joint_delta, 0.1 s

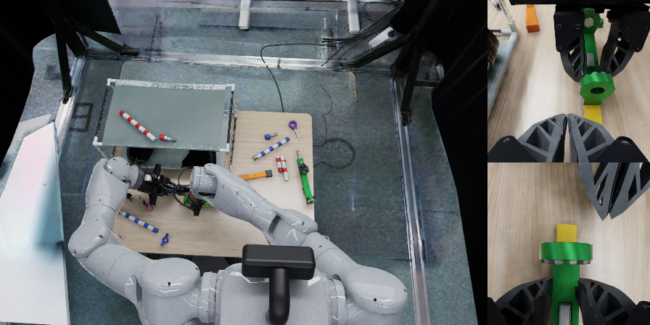R joints -49 -115 26 -38 -19 46 49, 342 250 29, 0 29 -96, 100 -1 0, 22. L joints 54 -35 -33 -49 -23 -29 -73, 372 321 50, 1 -69 -72, -100 0 -1, 0. Camera -23 53 1304, 38 2 -92, 5 -100 0

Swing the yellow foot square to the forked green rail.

R500500500500500500500487 L498490506512496494500500
